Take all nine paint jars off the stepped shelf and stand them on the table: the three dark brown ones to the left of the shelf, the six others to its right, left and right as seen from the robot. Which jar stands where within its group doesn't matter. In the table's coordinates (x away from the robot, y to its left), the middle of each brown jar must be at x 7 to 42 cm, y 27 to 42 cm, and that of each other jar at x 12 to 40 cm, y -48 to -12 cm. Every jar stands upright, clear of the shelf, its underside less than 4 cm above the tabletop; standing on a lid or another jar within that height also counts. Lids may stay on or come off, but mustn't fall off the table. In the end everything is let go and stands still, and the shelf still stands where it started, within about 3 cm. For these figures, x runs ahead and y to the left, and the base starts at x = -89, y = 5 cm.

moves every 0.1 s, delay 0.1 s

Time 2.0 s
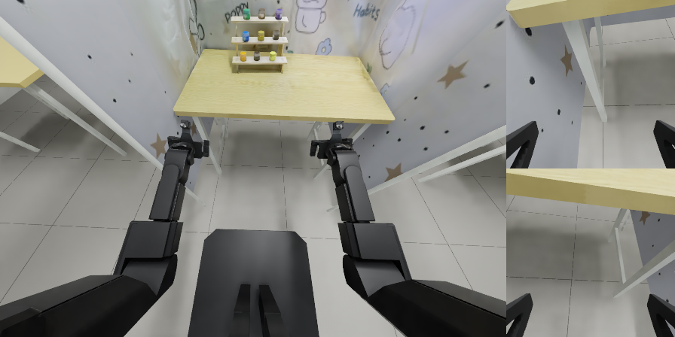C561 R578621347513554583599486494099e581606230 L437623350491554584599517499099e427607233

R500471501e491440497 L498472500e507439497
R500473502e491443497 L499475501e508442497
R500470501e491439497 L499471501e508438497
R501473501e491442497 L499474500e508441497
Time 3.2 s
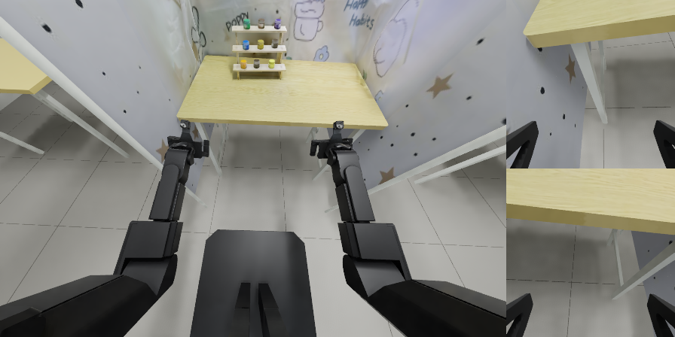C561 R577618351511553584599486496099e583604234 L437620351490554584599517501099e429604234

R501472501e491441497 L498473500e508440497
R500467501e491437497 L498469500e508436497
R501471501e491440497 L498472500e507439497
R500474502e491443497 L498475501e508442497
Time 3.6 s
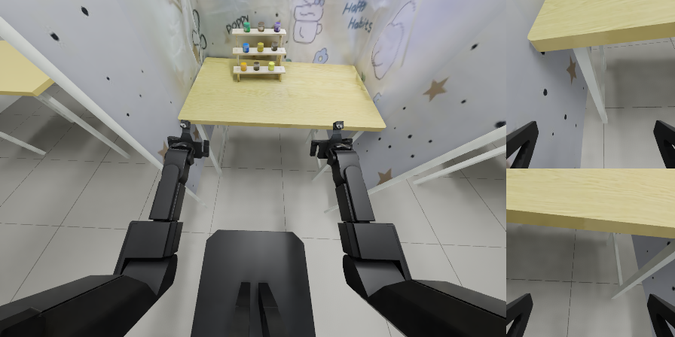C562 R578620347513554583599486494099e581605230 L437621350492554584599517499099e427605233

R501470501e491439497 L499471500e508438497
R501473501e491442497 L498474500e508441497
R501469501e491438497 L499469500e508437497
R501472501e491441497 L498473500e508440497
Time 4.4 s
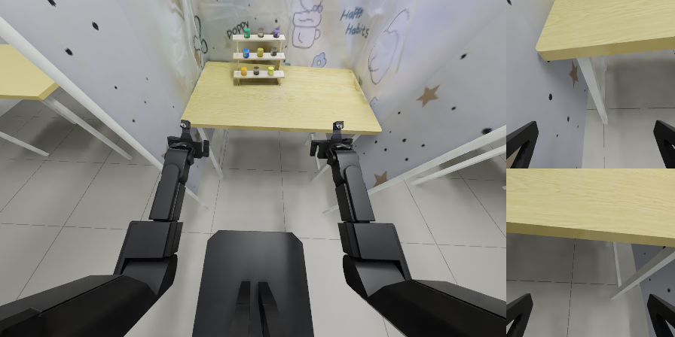C561 R579619349512553584599486495099e583605232 L438621350490554584599517501099e430605233

R501478501e491446497 L498479500e507446497
R501481500e491449497 L498481499e508449497
R501483500e491452497 L498485499e507452497
R501484499e492455497 L499485498e507455497
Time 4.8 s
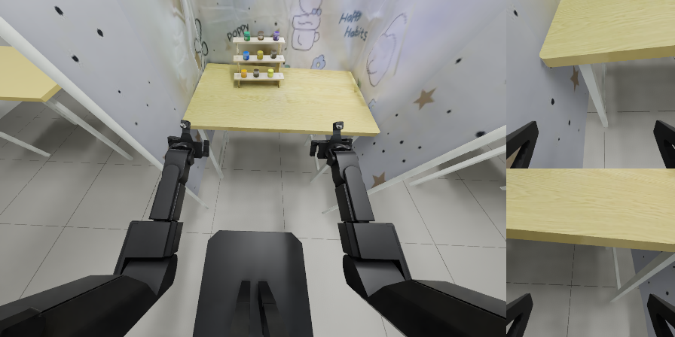C562 R578619348512552584599485495099e582603231 L437620350491552585599517500099e428604233

R501485499e492458497 L499486498e507457497
R500485499e492461498 L499486498e507460497
R500484499e493464498 L500486498e506463498
R502483499e495466498 L500485499e506466498
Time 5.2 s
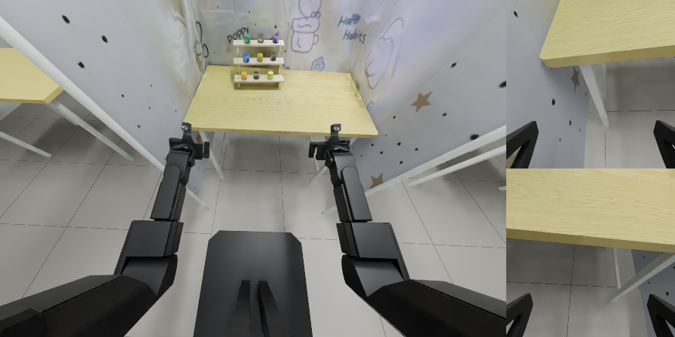C561 R578622348512553584599485495099e581604231 L438623350492553584599517499099e428604233

R502483500e496469499 L500483500e505469499
R501483500e496471499 L499483500e504472499
R500483500e497474499 L499483499e503474499
R500483500e498477499 L499484499e502477499
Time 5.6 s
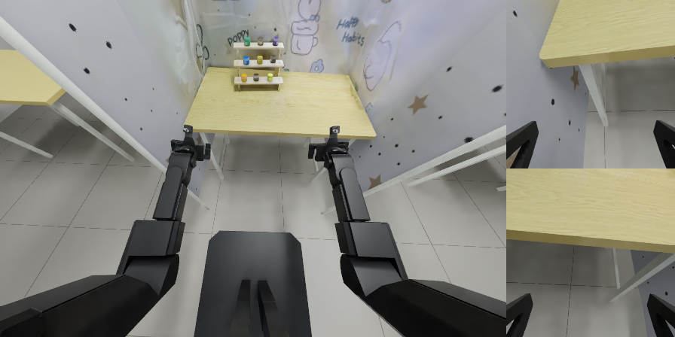C561 R580625350512553584599485495099e583604232 L439626351491553584599517500099e431605233

R500483500e499480500 L500484500e501480499
R500484500e499482500 L501485500e501483499
R500487500e500485500 L501487500e501486500
R500489500e500488500 L501490500e501489500
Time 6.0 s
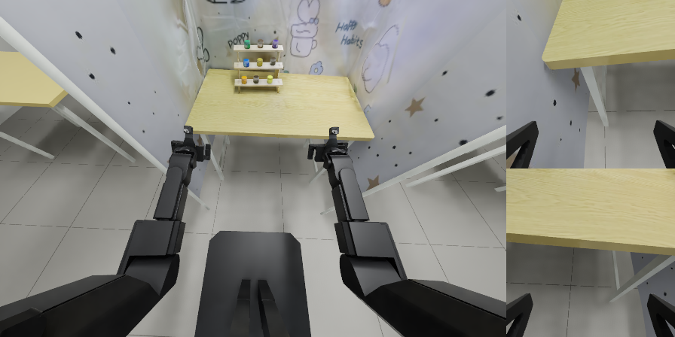C561 R579628351512553584599485495099e582607233 L438629351490553584599517501099e431607234

R500492500 L500493500
R500495500 L500496500
R500497500
R500498501
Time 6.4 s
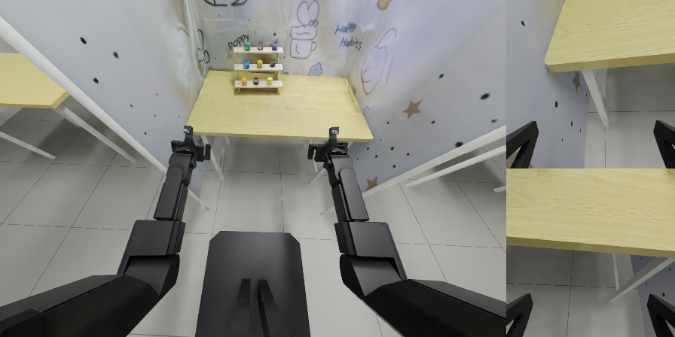C561 R579626351512553584599485495099e581604233 L437627352491553584599517500099e430605235

hold
R497495498500500500495 L503496498500500500495
R495491495500500500495 L505492495500500500495
R489481490501498500490 L510483490501501499490
R485475486502497501490 L514474487502502499490
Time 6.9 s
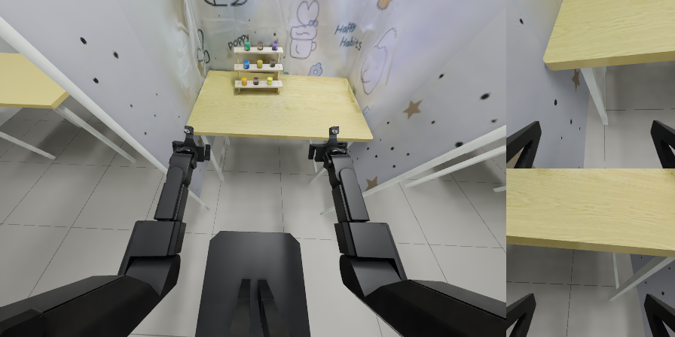C561 R578624349512554583599485495091e580605232 L439626350491555583599517499091e431605233

R480466481503495502490 L520463484503505498490
R476459478503494503490 L524457482504507496490
R472450474505491505490 L528448477505510494490
R469445472506487506490 L530444474506512494490
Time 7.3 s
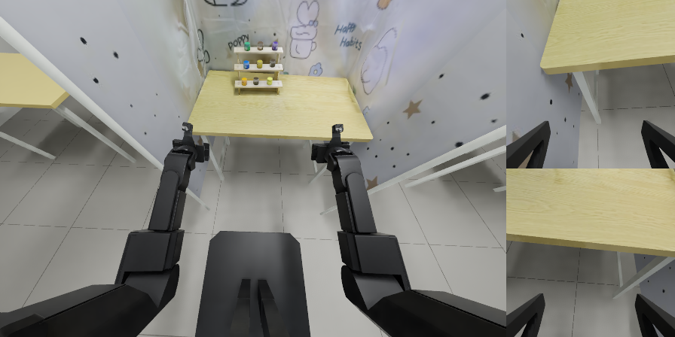C561 R570612341504553585600490502073e581605226 L447613343501555584599511492074e430605228

R471442470506487505490 L529439473507513494490
R474441469506487505490 L527440473507513494490
R473442470506488505495 L524441473507512496495
R477445470506490503500 L523444473505510497500
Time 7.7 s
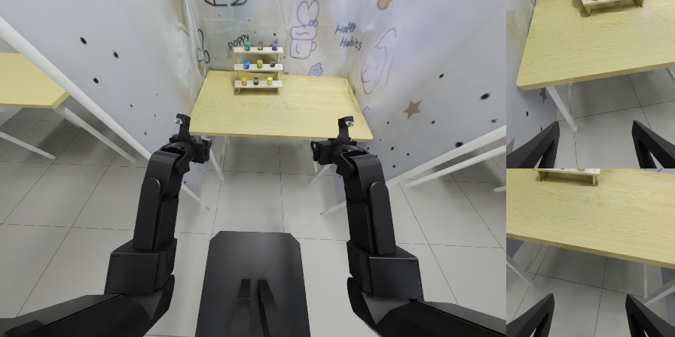C561 R557592330484549586598499519060e582604221 L459593332521549585597501475060e429605224

R480454475505493502500 L519452477505507498500
R484462479504496501500 L518458482505505499500
R486472484502497501500 L515469486503504499500
R485476487502497501500 L516474489503504499500
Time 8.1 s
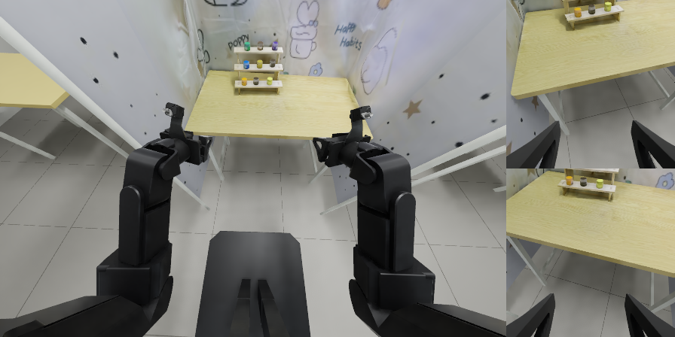C561 R553580322479547586597499525060e582604220 L463581324526547584595501470060e429605224

R487484493502498501500 L512482495503503499500
R491490497503498501500 L510487499503502499500
R495494500 L506493499
R496496499 L506493500
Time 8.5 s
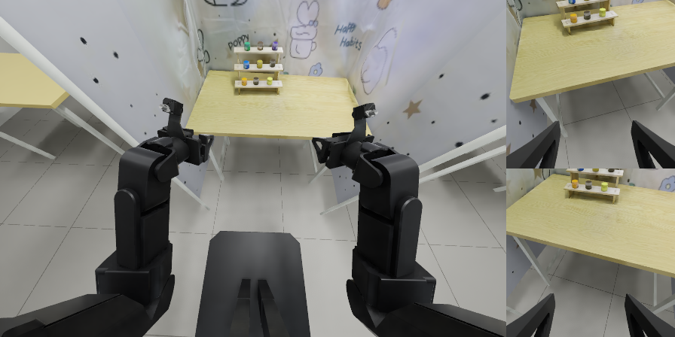C561 R550577320477546586597500526060e581605221 L465578322527546584595500469060e429605225

R496496499 L506494500
R496496499 L506494500
R497496499 L504495500
R498497500 L502496500
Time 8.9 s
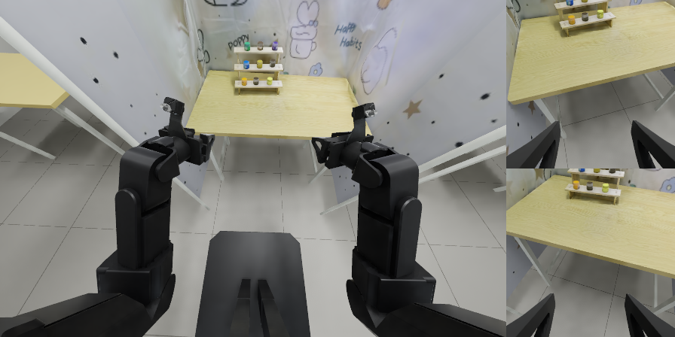C561 R550577320476546586596500526060e581605221 L466576322528545585595501468060e429605225

R499498500 L501498500
R499498500
R500498500
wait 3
B505498501
B510496503
B514495503
B518493504
B519493504
